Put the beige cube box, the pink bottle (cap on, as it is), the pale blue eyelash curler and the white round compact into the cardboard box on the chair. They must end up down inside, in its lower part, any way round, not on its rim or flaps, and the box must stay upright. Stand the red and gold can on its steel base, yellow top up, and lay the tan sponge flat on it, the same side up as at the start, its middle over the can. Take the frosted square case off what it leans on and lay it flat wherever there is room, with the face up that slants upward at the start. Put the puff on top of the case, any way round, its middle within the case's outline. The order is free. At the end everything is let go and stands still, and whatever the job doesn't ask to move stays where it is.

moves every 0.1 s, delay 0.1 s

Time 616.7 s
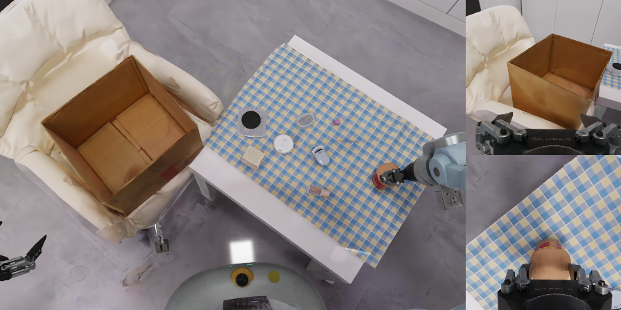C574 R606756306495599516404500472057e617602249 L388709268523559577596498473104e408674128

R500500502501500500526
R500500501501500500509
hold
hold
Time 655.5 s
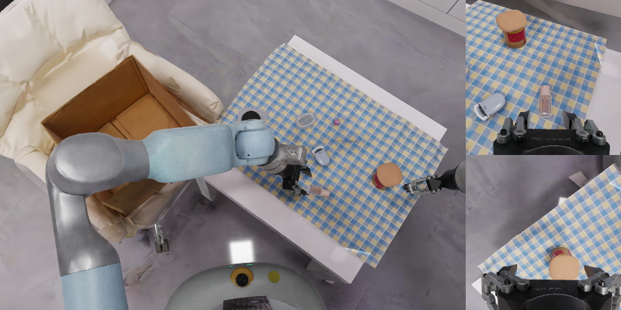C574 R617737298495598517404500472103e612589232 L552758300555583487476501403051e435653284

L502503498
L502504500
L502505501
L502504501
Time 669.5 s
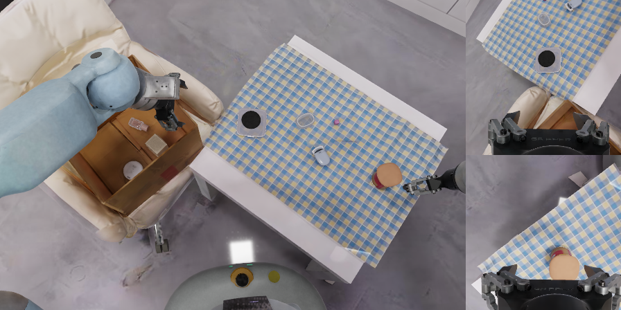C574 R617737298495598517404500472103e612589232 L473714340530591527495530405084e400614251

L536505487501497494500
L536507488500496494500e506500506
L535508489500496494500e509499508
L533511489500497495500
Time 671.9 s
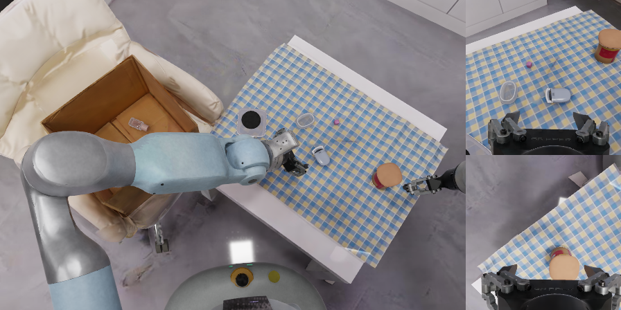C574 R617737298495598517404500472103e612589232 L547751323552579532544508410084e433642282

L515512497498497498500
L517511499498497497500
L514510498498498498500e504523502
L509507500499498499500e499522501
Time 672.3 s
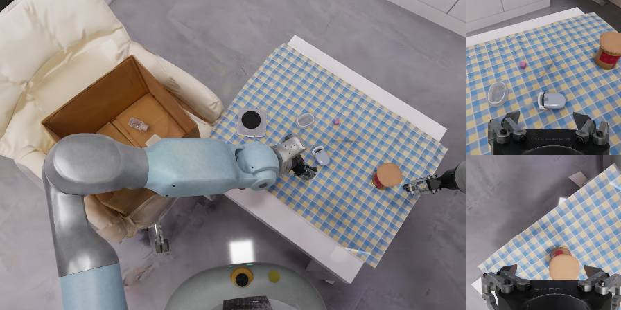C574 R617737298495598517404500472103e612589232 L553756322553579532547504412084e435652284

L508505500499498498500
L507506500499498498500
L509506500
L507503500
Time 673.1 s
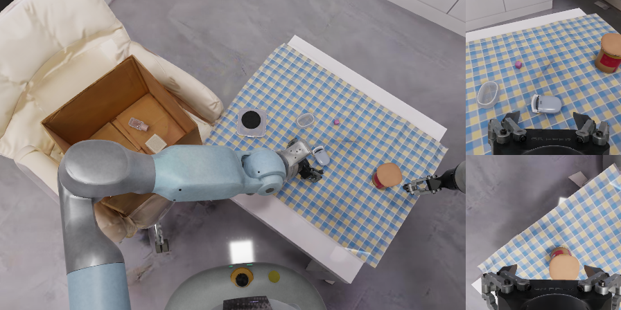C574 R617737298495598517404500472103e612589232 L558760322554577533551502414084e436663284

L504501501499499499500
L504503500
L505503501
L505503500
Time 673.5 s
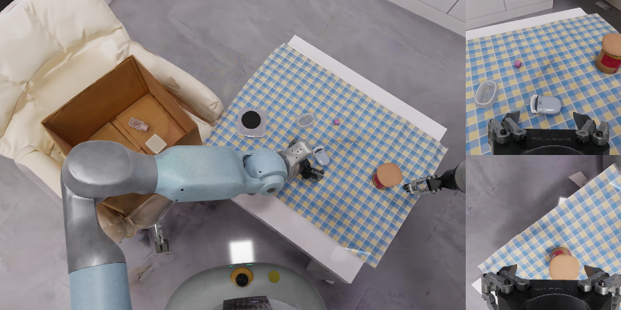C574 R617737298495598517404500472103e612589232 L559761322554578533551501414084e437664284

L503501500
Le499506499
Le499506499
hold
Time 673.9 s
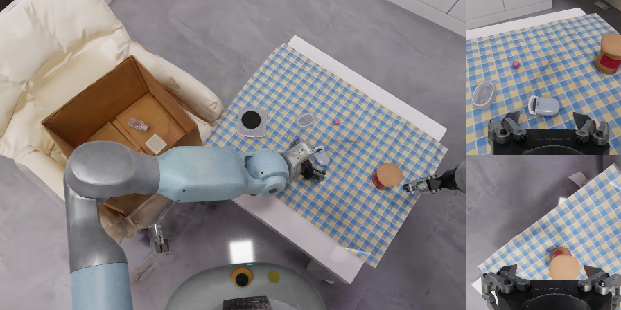C574 R617737298495598517404500472103e612589232 L560762321554577533551501414084e437665284

hold
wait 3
L502503503
L503505504
L508511505
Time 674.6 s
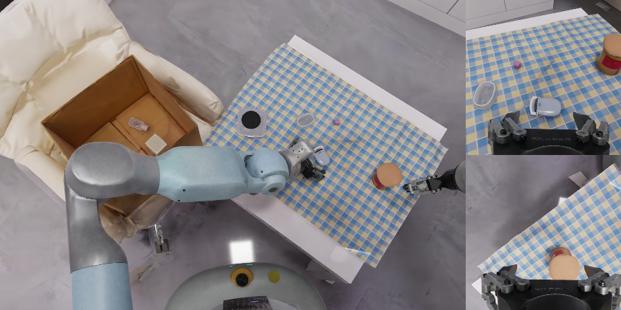C574 R617737298495598517404500472103e612589232 L560762322554577533552501414084e438666284

L511516506500502500500
L511518506
L510516507
L508511504
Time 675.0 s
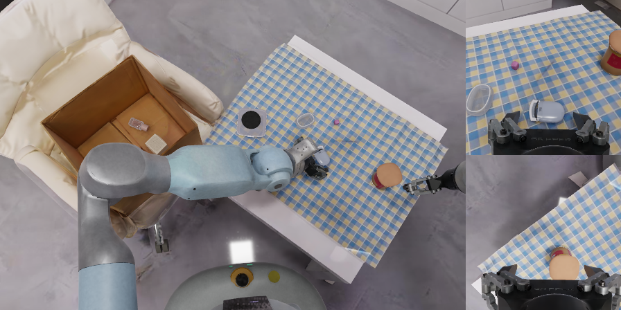C574 R617737298495598517404500472103e612589232 L564768325555577533550501414084e442669285

L504506501
L502503500
L503503499
L503502499500500499460
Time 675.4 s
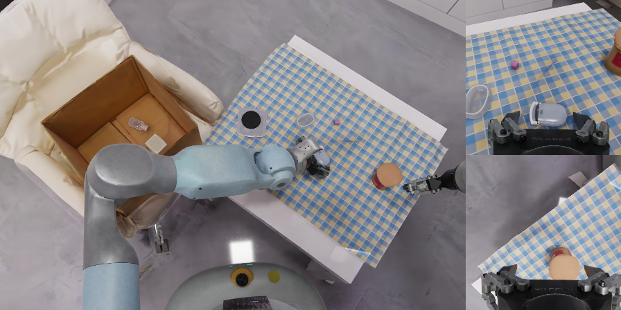C574 R617737298495598517404500472103e612589232 L565770326554577533551501414084e444671285

L502501498500500499460
L501501498500500500460
L500501498500500500460
L501501498500500500460
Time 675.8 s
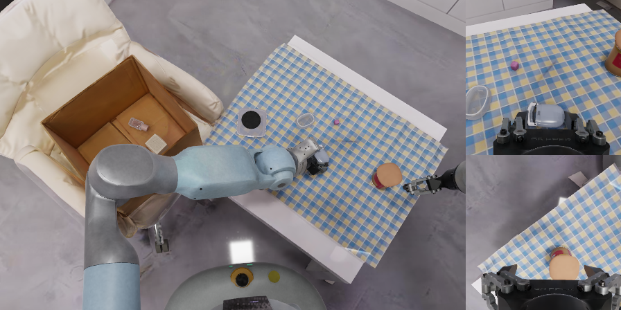C574 R617737298495598517404500472103e612589232 L565770327555577533551501414056e445672285

L501501497499501500460
L500495497
L498489497
L491475493
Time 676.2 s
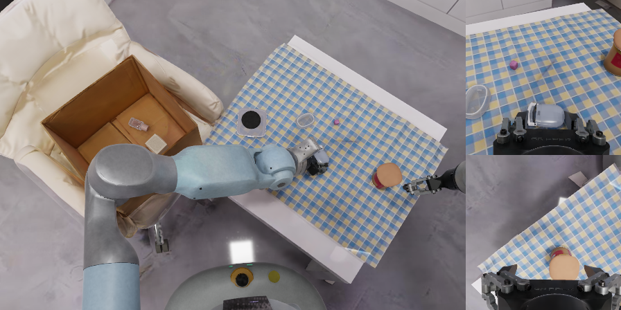C574 R617737298495598517404500472103e612589232 L565769326555577532551500414056e443670285

L484465489
L477458483
L471455478
L472461477
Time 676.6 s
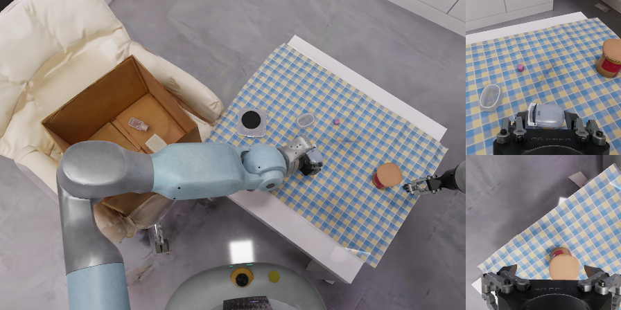C574 R617737298495598517404500472103e612589232 L556756322554577533551500414056e433662283

L476467479
L488482486
L498493494e498490499
L501499497e503494501
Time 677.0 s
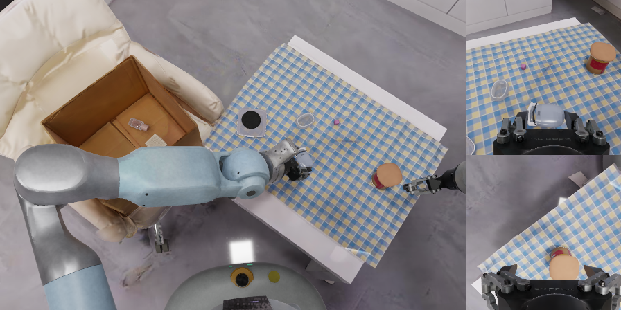C574 R617737298495598517404500472103e612589232 L548745317555577533551500414056e423655280

L501500497
L502500497
L502500497
L501500497
L501500497
L501500497
L501500498
L501500498
L501500498
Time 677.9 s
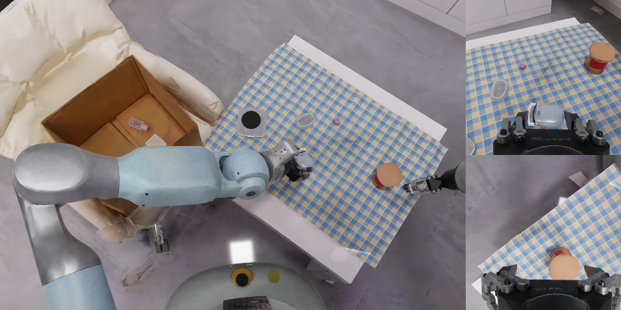C574 R617737298495598517404500472103e612589232 L548745316555577532551500414056e422653280

L501500498
L495493499500499500490
L490485500500498500490
L477471503499496501490
L468461505499494501490e477460484
L465460507500494501490e476455480
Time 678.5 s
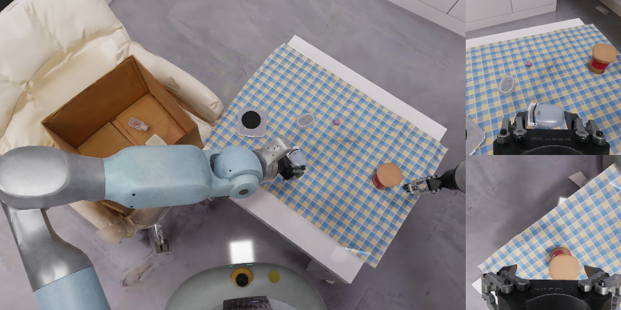C574 R617737298495598517404500472103e612589232 L541738317552578533555499416056e417648277

L463466506500495501490
L465474504500494501490
L468478503500494501490e483471479
L471481502500494501490e487469479
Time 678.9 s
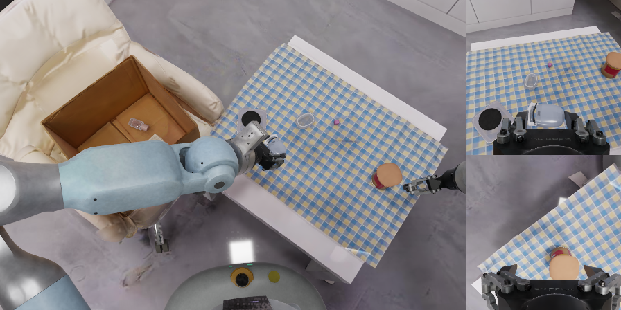C574 R617737298495598517404500472103e612589232 L526725319548579538562499422056e407635268

L469483505500494501490
L468486504500494501490
L468488503499494501490e486481478
L468489503499494501490e488478477
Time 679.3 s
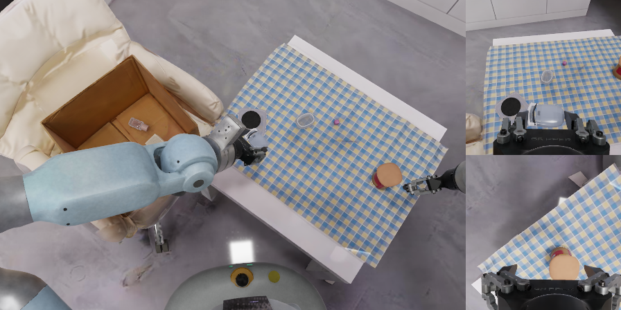C574 R617737298495598517404500472103e612589232 L513719321544580541569499428056e401627260

L467489505500493501490
L467492504500493500490
L467494503499494500490
L466495503499494501490e490485477
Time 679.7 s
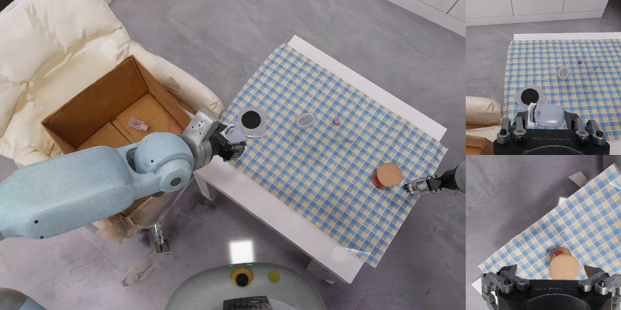C574 R617737298495598517404500472103e612589232 L500715323539581545576499435056e395622251

L466495504499494500490e494481477
L465497505499493501490
L464499505499493501490
L466501504498494500490
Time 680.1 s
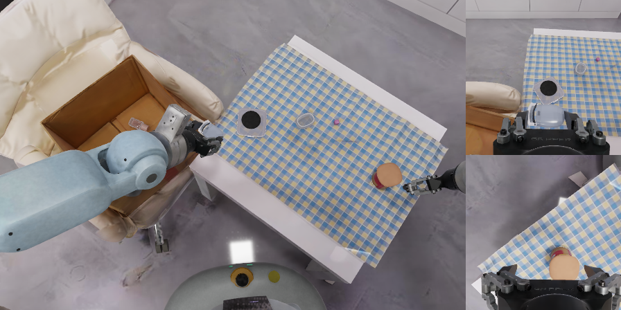C574 R617737298495598517404500472103e612589232 L486714325534582547582499442056e391618242

L466502504498493500490e495491482
L465503506498493501490e499486484
L464503506498493501490
L464506506498493501490
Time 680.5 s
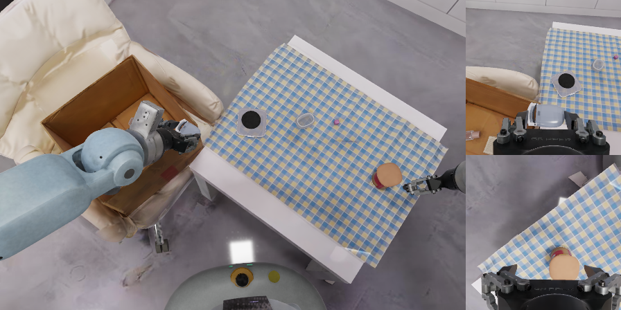C574 R617737298495598517404500472103e612589232 L472715326529583547587498450056e388616235

L466508506498493500490e499493489
L467509505497493500490e503488492
L464509506497493501490
L466511506496493501490
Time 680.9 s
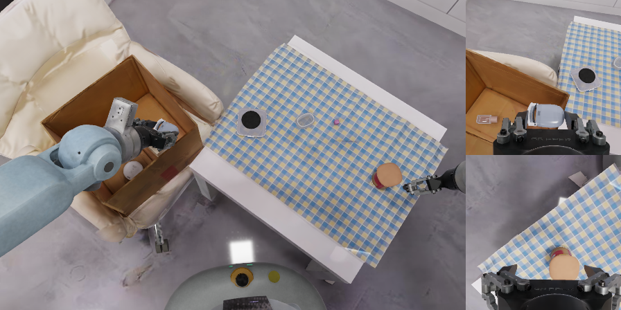C574 R617737298495598517404500472103e612589232 L458718328525585546591496459056e387614231

L466513506496493501490e505492499
L468515505496493501490e509488503
L467516505496493502490
L469517505496493501490
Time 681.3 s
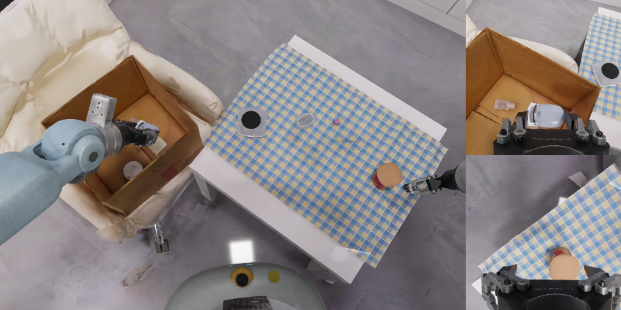C574 R617737298495598517404500472103e612589232 L445724330519588543595495468056e388613231

L470520504496493501490
L471522504495493501490e513491513
L472523504495493501490e517489517
L471523505496493503490
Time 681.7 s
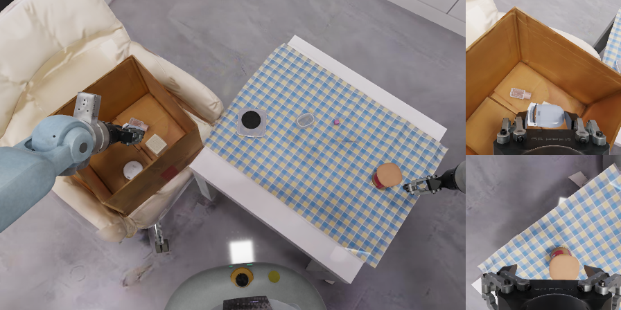C574 R617737298495598517404500472103e612589232 L434732331514591539597494477056e390612234

L473526503495493502490
L476528503495494501490
L476528503495494501490e514502523
L479529503495493502490e518501526
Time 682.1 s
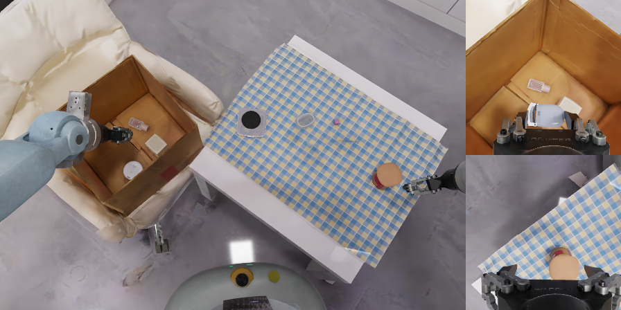C574 R617737298495598517404500472103e612589232 L424742333509593534599495487056e393614241

L478529504495493503490
L481532502495493502490
L483533502495494502490
L487533503495494502490e514515526
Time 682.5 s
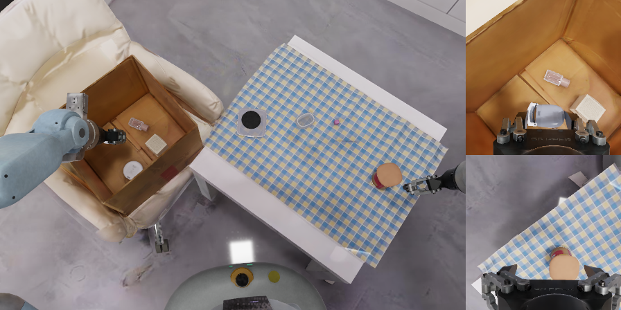C574 R617737298495598517404500472103e612589232 L416755333504596528600497497056e398617250

L489532503496494502490e515516525
L492520502498497502490
L493518500498497501490
L495518503498496501490
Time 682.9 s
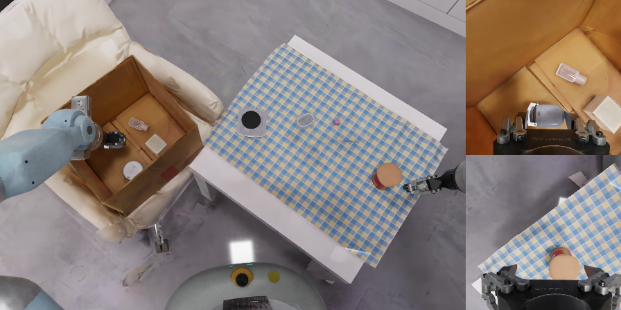C574 R617737298495598517404500472103e612589232 L413765334500597523600499504056e402623258

L497516502498497501490
L499510502499498501490
L499508502
L499509502499499500490
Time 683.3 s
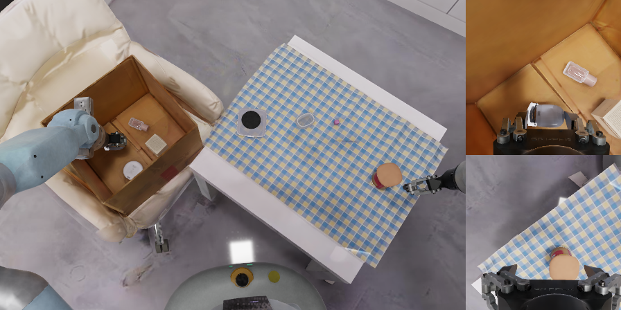C574 R617737298495598517404500472103e612589232 L411771334498598521600500508056e403627262

L499509502499498500490
L501505502
L501505501e496507499
L501505502e495508499
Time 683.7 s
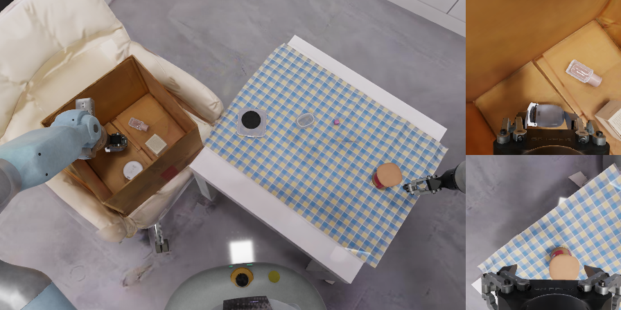C574 R617737298495598517404500472103e612589232 L411774334498598520600501510056e403629263

L500506501
L500503501
L500503501
L501504502
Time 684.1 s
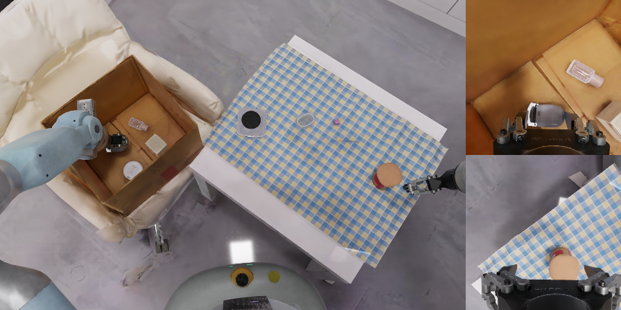C574 R617737298495598517404500472103e612589232 L411776334498598520599500510056e402631263

L501506502
L501504502
L501502502500500500523e496505499
L501500502501500500523e496503498
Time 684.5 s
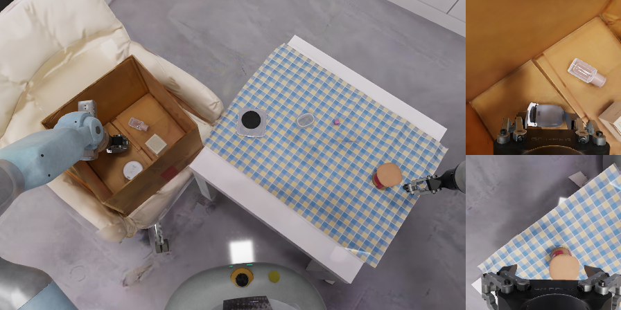C574 R617737298495598517404500472103e612589232 L411777334497598520599501510057e402632264

L501500501501500500519
L501501499500500500506
L500500500
hold
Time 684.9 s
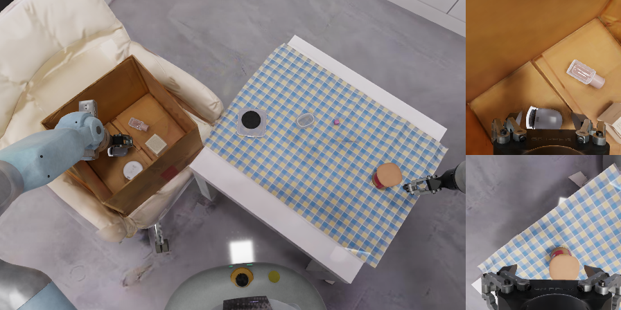C574 R617737298495598517404500472103e612589232 L411777335498598520599500510077e401633263

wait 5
L500492499
L500484498
L501467498502500501500
L501456497504500501500
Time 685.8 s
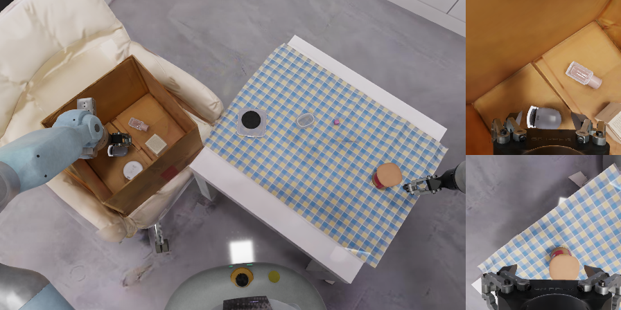C574 R617737298495598517404500472103e612589232 L411772335497598520599501510077e401629261

L504449499506501501500
L505449499507500502500
L507449499507500502500
L509450498506501501500e491475468
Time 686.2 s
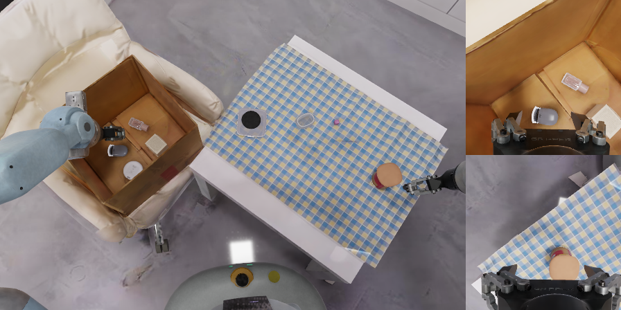C574 R617737298495598517404500472103e612589232 L411752334493596528599504511077e398617251

L510450499507501501506e492478469
L513450501507501501506
L515450501507500501524
L515451501507500502522
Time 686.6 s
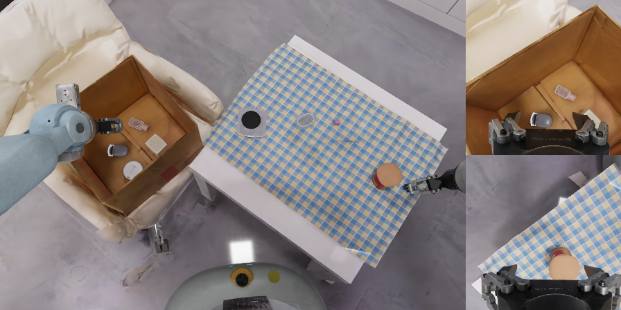C574 R617737298495598517404500472103e612589232 L414732334491592537599505511085e397607239

L516463501505501501514
L517474501504501501500
L510488500
L506496500e496503497
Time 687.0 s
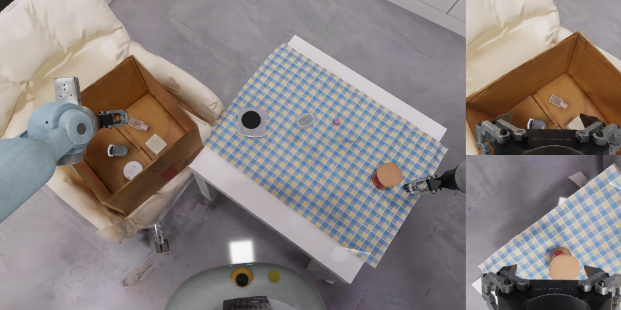C574 R617737298495598517404500472103e612589232 L419719335489590543599507511103e398601233

Le494505498
L502501499
L502501499
L502501499
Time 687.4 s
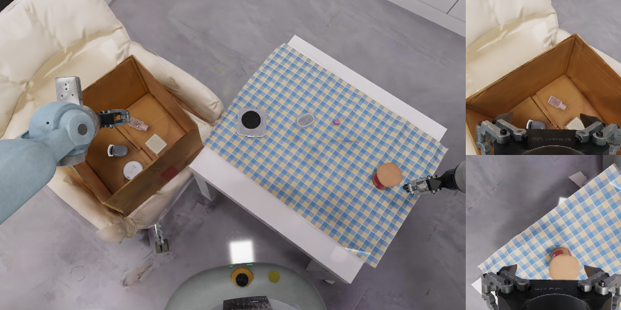C574 R617737298495598517404500472103e612589232 L420718335489589543599507511103e397602232

L502500499
hold
hold
hold
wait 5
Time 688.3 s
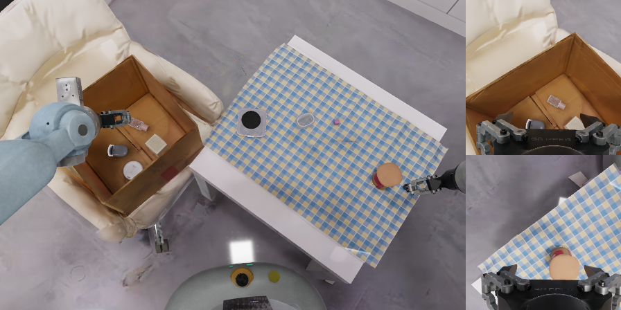C574 R617737298495598517404500472103e612589232 L420718335489589543599507511103e397602232

hold
hold
hold
hold
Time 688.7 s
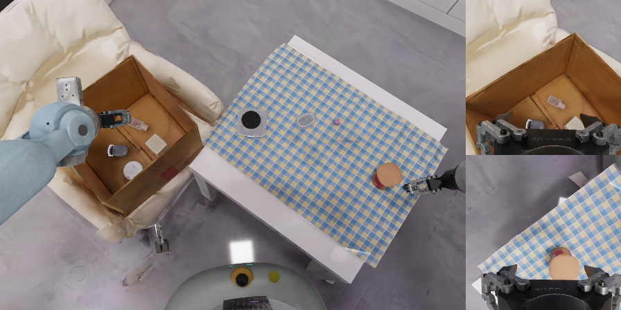C574 R617737298495598517404500472103e612589232 L420718335489589543599507511103e397602232

hold
hold
hold
hold
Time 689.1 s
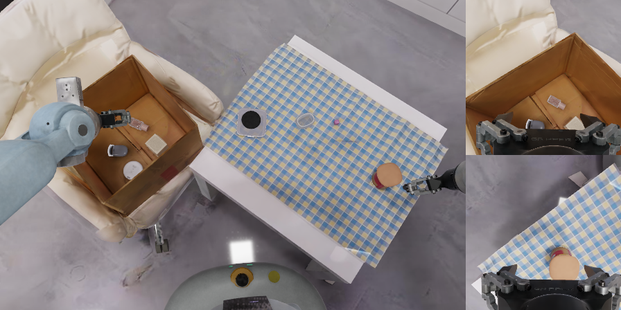C574 R617737298495598517404500472103e612589232 L420718335489589543599507511103e397602232

done
